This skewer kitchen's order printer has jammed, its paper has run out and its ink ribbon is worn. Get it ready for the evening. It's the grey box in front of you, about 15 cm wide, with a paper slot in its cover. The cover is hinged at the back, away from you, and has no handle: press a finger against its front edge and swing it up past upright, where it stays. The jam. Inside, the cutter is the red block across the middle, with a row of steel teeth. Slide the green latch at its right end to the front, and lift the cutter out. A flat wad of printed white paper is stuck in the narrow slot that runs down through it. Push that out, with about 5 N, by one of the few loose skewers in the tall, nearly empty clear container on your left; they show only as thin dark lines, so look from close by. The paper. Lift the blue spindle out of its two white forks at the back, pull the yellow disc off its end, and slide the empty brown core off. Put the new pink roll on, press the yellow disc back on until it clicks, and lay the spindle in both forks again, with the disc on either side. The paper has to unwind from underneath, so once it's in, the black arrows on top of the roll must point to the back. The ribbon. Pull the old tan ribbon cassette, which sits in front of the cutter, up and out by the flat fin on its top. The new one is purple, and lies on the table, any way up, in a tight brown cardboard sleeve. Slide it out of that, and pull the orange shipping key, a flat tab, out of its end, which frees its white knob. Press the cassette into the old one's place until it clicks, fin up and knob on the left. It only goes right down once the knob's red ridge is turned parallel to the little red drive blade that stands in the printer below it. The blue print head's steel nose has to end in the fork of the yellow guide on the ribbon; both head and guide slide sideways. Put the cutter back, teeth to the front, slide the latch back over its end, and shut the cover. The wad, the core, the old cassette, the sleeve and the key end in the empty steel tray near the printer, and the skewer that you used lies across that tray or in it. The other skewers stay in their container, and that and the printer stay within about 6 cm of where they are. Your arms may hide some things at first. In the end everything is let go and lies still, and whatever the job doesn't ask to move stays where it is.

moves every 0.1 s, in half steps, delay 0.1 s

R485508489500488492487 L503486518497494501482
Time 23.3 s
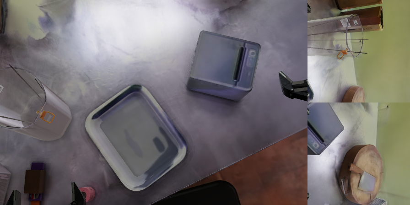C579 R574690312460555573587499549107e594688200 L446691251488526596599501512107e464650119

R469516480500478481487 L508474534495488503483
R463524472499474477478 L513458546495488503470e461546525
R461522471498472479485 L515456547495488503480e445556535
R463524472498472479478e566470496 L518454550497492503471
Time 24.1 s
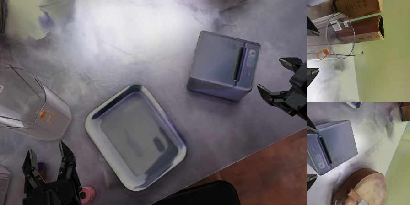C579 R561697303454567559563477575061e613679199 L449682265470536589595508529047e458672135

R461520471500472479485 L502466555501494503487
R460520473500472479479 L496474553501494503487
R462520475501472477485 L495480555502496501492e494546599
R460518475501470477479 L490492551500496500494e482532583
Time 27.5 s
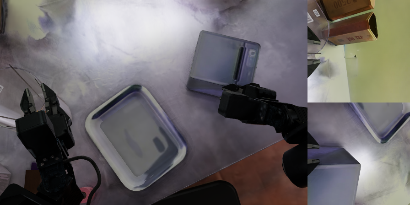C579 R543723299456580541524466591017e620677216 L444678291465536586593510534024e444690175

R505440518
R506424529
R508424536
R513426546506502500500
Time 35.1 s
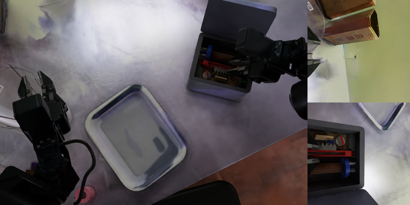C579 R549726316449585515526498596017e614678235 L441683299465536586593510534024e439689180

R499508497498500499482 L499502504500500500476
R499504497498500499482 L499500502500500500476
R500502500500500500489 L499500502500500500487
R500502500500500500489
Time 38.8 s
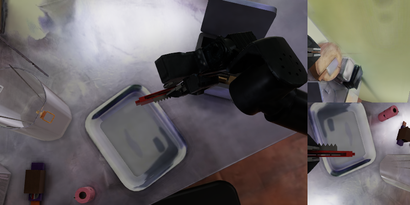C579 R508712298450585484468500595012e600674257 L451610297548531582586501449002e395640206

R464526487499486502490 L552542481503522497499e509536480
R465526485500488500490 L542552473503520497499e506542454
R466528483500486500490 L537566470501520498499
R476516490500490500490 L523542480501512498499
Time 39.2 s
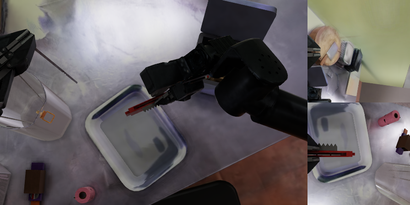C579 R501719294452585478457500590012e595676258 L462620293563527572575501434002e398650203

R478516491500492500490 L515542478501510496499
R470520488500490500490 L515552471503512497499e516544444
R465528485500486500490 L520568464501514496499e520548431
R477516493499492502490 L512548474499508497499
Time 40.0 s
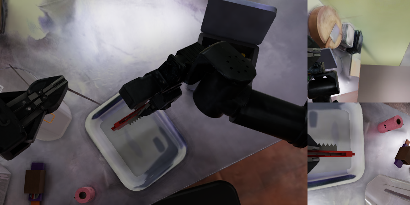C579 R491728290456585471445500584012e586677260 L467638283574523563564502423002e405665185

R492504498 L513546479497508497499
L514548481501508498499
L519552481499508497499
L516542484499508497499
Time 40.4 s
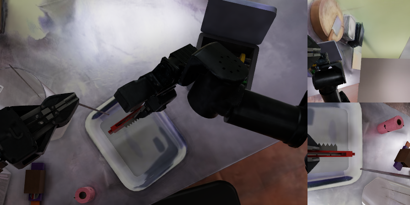C579 R489729289456585470444500583012e584677260 L469647280578522558560502420002e409668176

L515532492
L513526500
L512522502
L508518502
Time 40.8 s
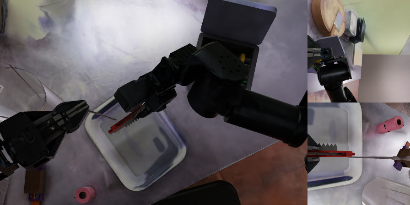C579 R489729289456585470443500583012e584677260 L472654279580521556557501418002e411669173

L506514502
L506510502
L506510502
L505510504
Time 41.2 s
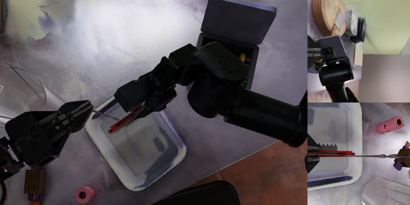C579 R489729289456585470444500583012e584677260 L473656279580521556557501418002e411670172

L505510504
L504508501
hold
hold
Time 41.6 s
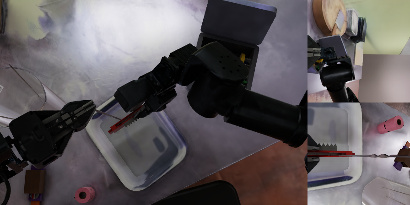C579 R489729289456585470444500583012e584677260 L474658279580521556557501418002e412670172

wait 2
L509504505
L516508509
L520508509
L522508511
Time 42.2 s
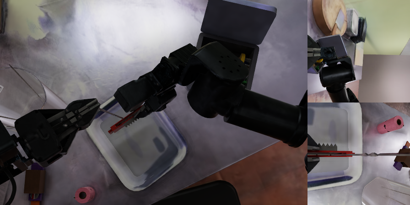C579 R489729289456585470444500583012e584677260 L476659280580521556557501418002e412671173

L515514507
L506518502
L503522499
L503524499
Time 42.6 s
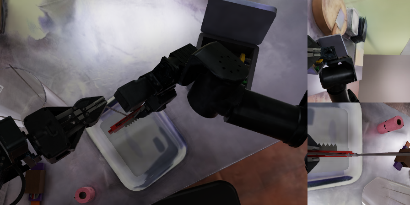C579 R489729289456585470444500583012e584677260 L478662282580521556557501418002e413672174

L503526499
L502528501
L502528501
L502532501
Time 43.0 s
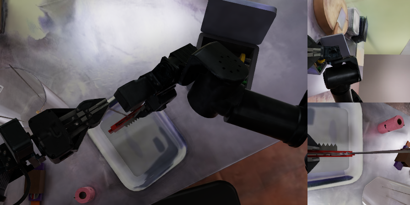C579 R489729290457585470444500583012e584677260 L479667282580521556557501418002e414672172

L503530499
L503528499
L499484497
L495440496
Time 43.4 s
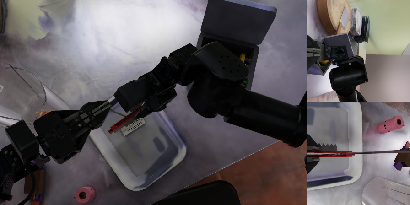C579 R489729289456585470444500583012e584677260 L479671282580521556557500418002e415673171

L492414498
L490412497
L494446498
L495478503
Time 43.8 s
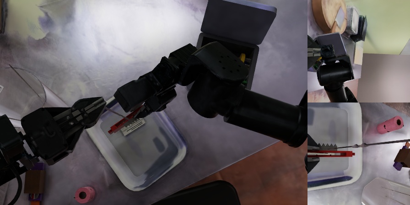C579 R489729289456585470443500582012e584677260 L478658281580521556557499418002e412671175

hold
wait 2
R529496494 L501502498508504509499
R558492489 L503504499515508519499
R564496491 L508506496513508519499
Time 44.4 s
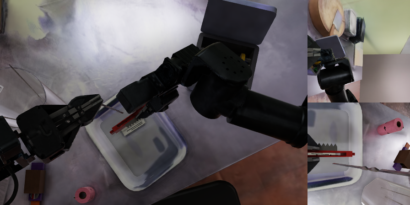C579 R494728289456585470443499582012e589677259 L477657281580523556555509417002e410670176

R566498489498506499490 L508508496514508517499
R571498487498510499490 L508512496515510519499
R566502489498512499490 L508514496511508518499
R564504489498518499490 L509518497513508519499
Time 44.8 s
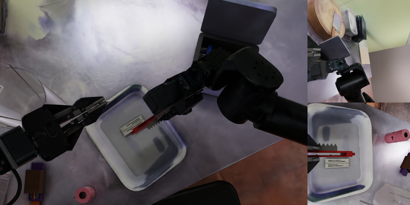C579 R506727287454585473448499585012e601676254 L478658281579529554549524416002e407666176

R571504489498524499490 L512522495517510520499
R565504487496522499490 L511522493512508516499
R565506487496522499490 L511528493509508518499
R571504487498526499490 L513532492514510521499
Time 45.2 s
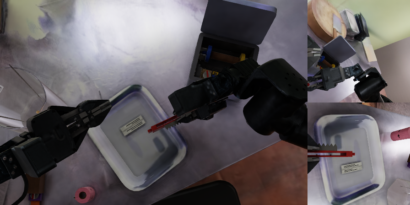C579 R517727286451584479460500592012e611675247 L480662281578533553541538417002e405664176

R567506488499522497490 L513530492512508516499
R567506486497522497490 L513536492510508516499
R571506487496526499490 L516542490514508521499
R567506488498524499490 L516538490511508518499
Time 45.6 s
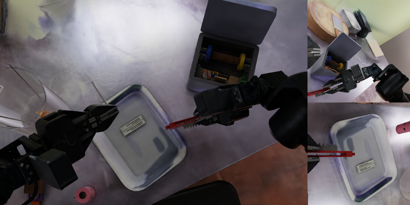C579 R529727285448584488477500597012e620672238 L482668280576538553530552420002e403661175

R566508483496524499490 L519540487512508516499
R572506483496526499490 L519546487515508519499
R565506487497522497490 L517546485509508518499
R567510486497522497490 L520552483511510518499
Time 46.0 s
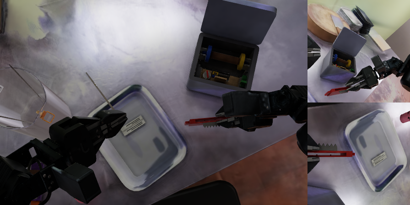C579 R542727284446584497494500600012e629668227 L485676278573543554518564425002e402660175

R572510485498526499490 L524560484516510522499
R557510485496520499490 L520550483510508516499
R534520486496512499490 L521548479508508515499
R521526492498508499490 L522560482514508521499
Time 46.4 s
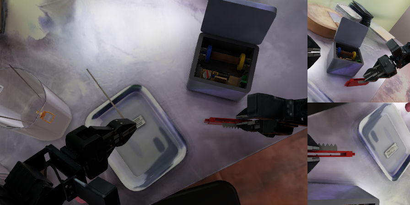C579 R553728282447584504509501600012e633664217 L489686275569547554504572431002e403660175

R517526493498506499490 L525556481512508516499
R510524495 L526554477510508514499
R505522497 L526560477512508516499
R501522496 L529562474510508516499e523526488
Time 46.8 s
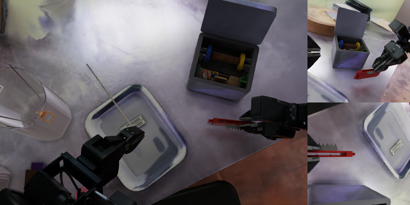C579 R556733282447584506512501599012e633665214 L493697272565551556490579440002e405663174

R501520496 L530562472510508516499e526528485
R501518498 L531564470512508516499
R501518498 L533568468510508516499
R499516497 L533568468510508516499
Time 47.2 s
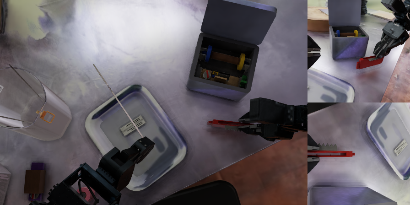C579 R556736282447585506512501599012e632665214 L498709268561554558476583449002e409667172

R501514498 L533566468510508516499
R500514500 L534566467510508516499
R500510500 L522542476505504510499
R499504497500500500514 L523542474503504509499
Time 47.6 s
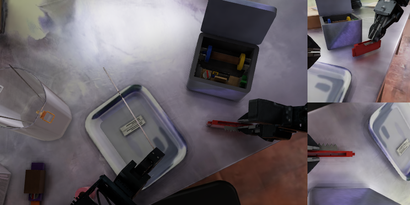C579 R556739282447585506512501599012e631666214 L504721263558555560464583458002e414672170

L525552472508506513499
L535564463508506513499
R501502498498500499492 L520542475504504508499
R501502498498500499490 L520538475504504508499
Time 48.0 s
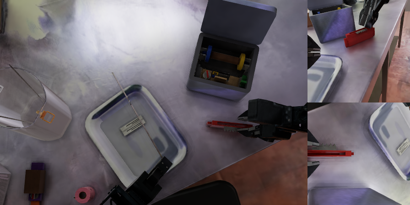C579 R556739282447585506513501599023e631666214 L508730258555557562455582465002e419675168

R501502498500500500493 L519540479509504511499
L525544472505504510499
L520536477504504508499
L516528482503502505499
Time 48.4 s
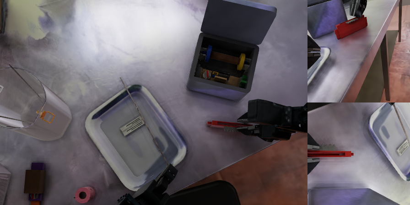C579 R556739282447585506512501599015e631666214 L512738254552557563448580471002e423678167

L510520488
L507516492499502502499
L504516495
L506516495e513506492
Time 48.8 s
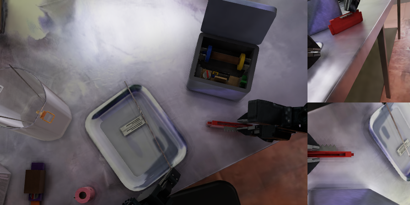C579 R556739281447585506512501599015e631666213 L513742252552557563446579472002e425679166

L505514497502500501499e513506492
L501514498
L501512496
L504512495
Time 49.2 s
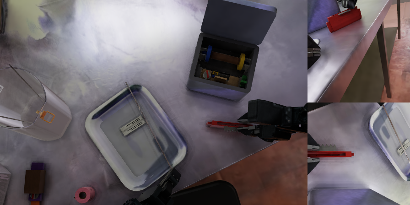C579 R556739281447585506512501599015e631666213 L514744252551557564446579473002e426680165

L504512495499500502499
L502510494499500502515
L500510494497500501515
L498510493497500501512
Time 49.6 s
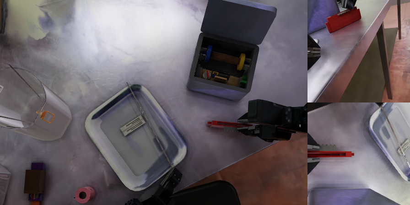C579 R556739281447585506512501599015e631666213 L515744253552556565446580474011e427680165

L494514492497500503505
L494514492
L494514492
L494514492
L494516492
L494516492
L494516492
L494516492
L494516492
L494516492
L494516492
L494516492
L494516492
L494516492
L494516492
L494516492
L494516492
R500484500 L498512487
